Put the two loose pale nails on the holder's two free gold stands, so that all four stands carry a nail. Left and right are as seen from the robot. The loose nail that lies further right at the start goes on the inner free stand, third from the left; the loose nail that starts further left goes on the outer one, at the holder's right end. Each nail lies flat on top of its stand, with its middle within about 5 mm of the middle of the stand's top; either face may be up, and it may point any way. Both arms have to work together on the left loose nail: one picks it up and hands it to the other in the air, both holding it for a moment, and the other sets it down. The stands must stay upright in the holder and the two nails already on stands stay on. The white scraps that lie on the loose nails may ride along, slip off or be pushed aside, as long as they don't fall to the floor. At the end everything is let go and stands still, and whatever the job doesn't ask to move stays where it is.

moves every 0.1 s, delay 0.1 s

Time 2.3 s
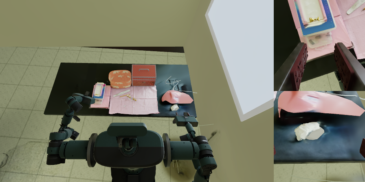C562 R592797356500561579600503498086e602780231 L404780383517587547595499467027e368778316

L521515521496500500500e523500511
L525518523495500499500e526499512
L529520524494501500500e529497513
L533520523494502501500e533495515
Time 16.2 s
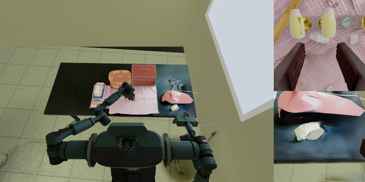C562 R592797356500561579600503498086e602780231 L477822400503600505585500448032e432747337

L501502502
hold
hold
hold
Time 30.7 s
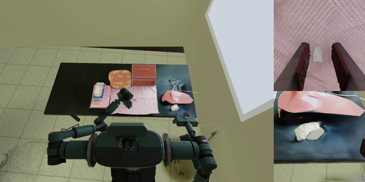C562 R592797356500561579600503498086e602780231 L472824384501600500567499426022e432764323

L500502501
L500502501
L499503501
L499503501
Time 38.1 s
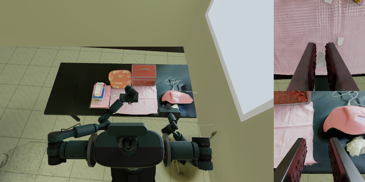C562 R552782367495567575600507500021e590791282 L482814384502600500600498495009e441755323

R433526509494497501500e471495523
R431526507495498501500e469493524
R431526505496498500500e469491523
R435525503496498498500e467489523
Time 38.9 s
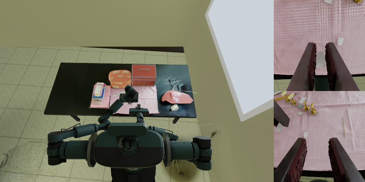C562 R498804371495575566600506502021e564783300 L482814384502600500600498495009e441755323

R469512504502503497500e475484513
R475509505503503497500e477485511
R481506506503503497500e480486509
R487504506503503497500e484488507
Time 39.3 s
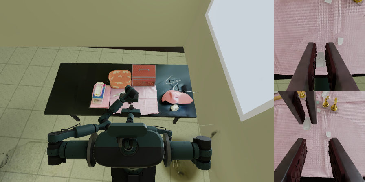C562 R485809373501573569600501497021e553777306 L482814384502600500600498495009e441755323

R492502504502503498500e489491504
R496501503e494495502
R498500501e499499501
hold
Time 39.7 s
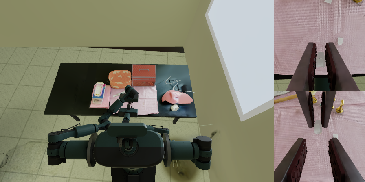C562 R482810375505571570600499494021e549773307 L482814384502600500600498495009e441755323

hold
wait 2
R501501503
R501501505
R500501505
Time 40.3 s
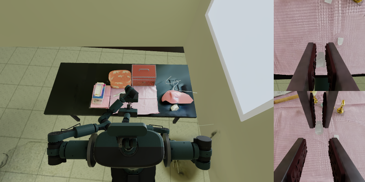C562 R482810375505571570600499494021e549773308 L482814384502600500600498495009e441755323

R500501504
R500502503
R500502503
R501501503
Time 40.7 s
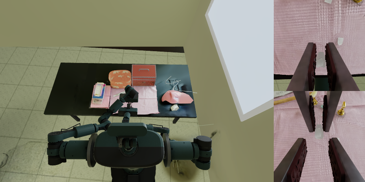C562 R482811377505571570600499494021e549773308 L482814384502600500600498495009e441755323

R501501503
R500502503
R500502502
R500501502
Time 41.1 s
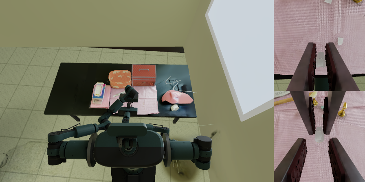C562 R482811378505571570600499494021e549773309 L482814384502600500600498495009e441755323

R500502502
R501503502
R501503502
R501502502
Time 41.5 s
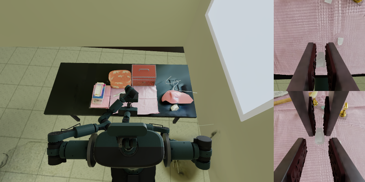C562 R482812379505571570600499494021e549773309 L482814384502600500600498495009e441755323

R500502502
hold
hold
hold
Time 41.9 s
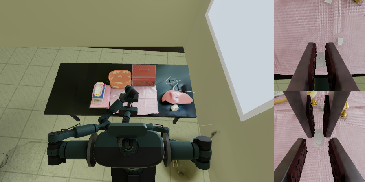C562 R482813380505571570600499494021e549773309 L482814384502600500600498495009e441755323

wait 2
R500501500
R501502500
R501503501
R501503501
R501503501
R500503501
R500501501501500500486
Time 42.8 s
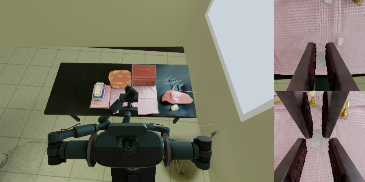C562 R482814380505571570600499494021e549773309 L482814384502600500600498495009e441755323

R500500500501500500486
hold
hold
hold
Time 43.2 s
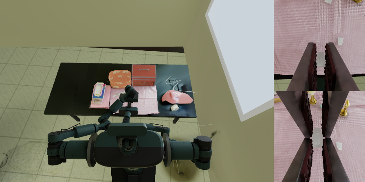C562 R482815380505571571600499494008e549773309 L482814384502600500600498495009e441755323

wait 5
L500500500500500500513
L500500500500500500513
L500496503
L501492505
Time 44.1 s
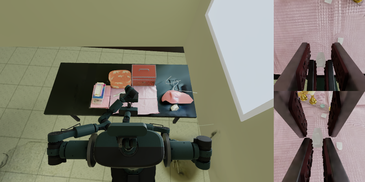C562 R482815380505571571600499494008e549773309 L482814384502600500600498495021e441755324

L495483507
L489475508
L477467503500500500529
L466461498500500500529
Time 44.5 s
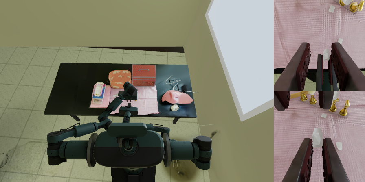C562 R482815380505571571600499494008e549773309 L479804387502600500600498495028e441753326

L464461497500500500514
L464461497
L470467497
L476474498
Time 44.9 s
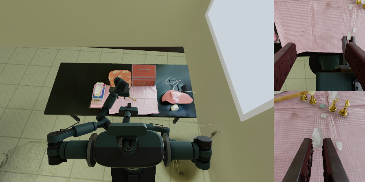C562 R482815380505571571600499494008e549773309 L464788385502600500600498495050e438754328

L487486499
L497497500
hold
hold
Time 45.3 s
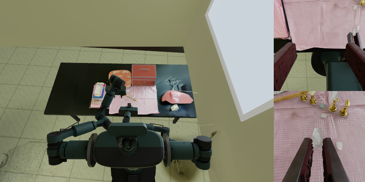C562 R482815380505571571600499494008e550772310 L459782385502600501600498495050e437753329

R507501509500502500500e504497508
R524501528500508500500e510490525
R537497543500513501500e515483536
R532494536500511501500e512485530
R514496516500504500500e506493513
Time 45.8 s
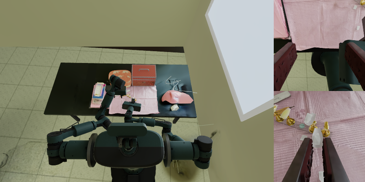C562 R493814392513571569598501481008e553769319 L459782385502600501600498495050e436753329

R502499503
hold
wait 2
R500502500
R500503501
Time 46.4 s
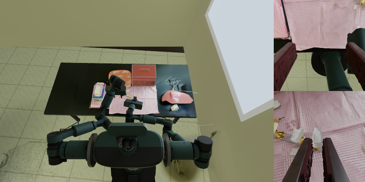C562 R496814395515571569598500479008e554767321 L459783385502600501600498495050e436753329

R500503501
R500503501
R500503501
R500502500
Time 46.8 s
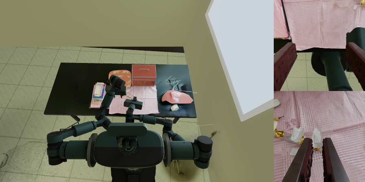C562 R495815395515571569598500479008e554767321 L459783385502600501600498495050e436753329

R500502500
R500503501
R500503501
R500503501
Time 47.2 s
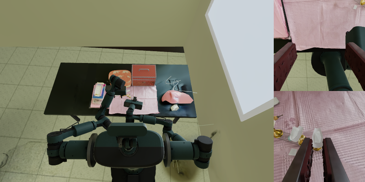C562 R495816396514571569598500479008e554767321 L459783385502600501600498495050e436753329

R500503501
R500503501
hold
hold
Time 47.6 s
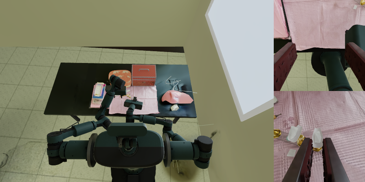C562 R496817396515571569598500479008e554767321 L459783385502600501600498495050e436753329

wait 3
R499501500
R499502500
R499502500
R499502500
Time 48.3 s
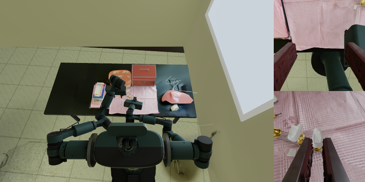C562 R495818396514571569598500479009e554767321 L459783385502600501600498495050e436753329

R499502500
R499503500
hold
hold
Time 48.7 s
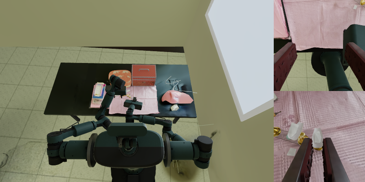C562 R495819396514571569598500479009e553767321 L459783385502600501600498495050e436753329

hold
hold
R500500500500500500508
R500500500500500500508
hold
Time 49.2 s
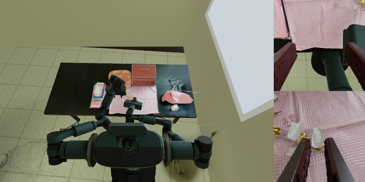C562 R495819396514571569598500479014e553767320 L459783385502600501600498495050e436753329

hold
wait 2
R501498498
R501496496
R500494495
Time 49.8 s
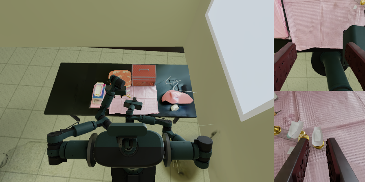C562 R495818395514571569598500479016e554767320 L459783385502600501600498495050e436753329

R499493494
R498487490
R497482486
R495476480500500500534
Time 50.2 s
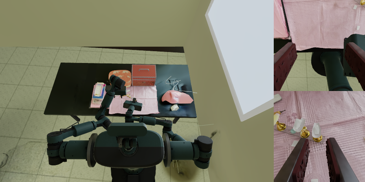C562 R494814391515571569598500479016e554768320 L459783385502600501600498495050e436753329

R494470475500500500534
R494474478500500500518
R496479483
R498488491
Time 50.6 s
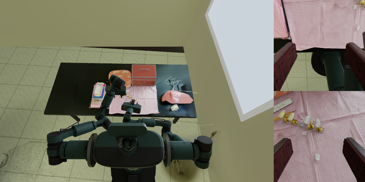C562 R492803382515571569598500479050e552767319 L459783385502600501600498495050e436753329

R499497498
hold
hold
hold
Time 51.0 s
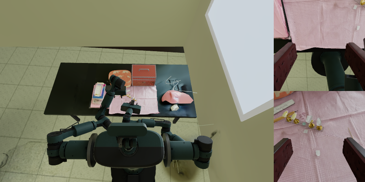C562 R491801380514571569598501479050e551767319 L459783385502600501600498495050e436753329

hold
hold
hold
hold
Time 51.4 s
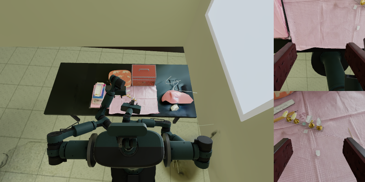C562 R491801380514571569598500479050e551767319 L459783385502600501600498495050e436753329

hold
hold
hold
hold
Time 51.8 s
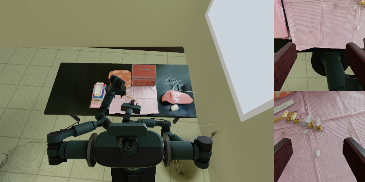C562 R491801380514571569598500479050e551767319 L459783385502600501600498495050e436753329

hold
hold
hold
hold
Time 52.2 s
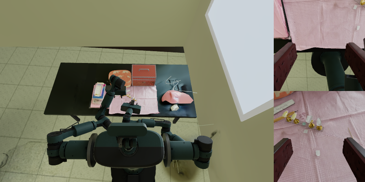C562 R491801380514571569598500479050e551767319 L459783385502600501600498495050e436753329

done
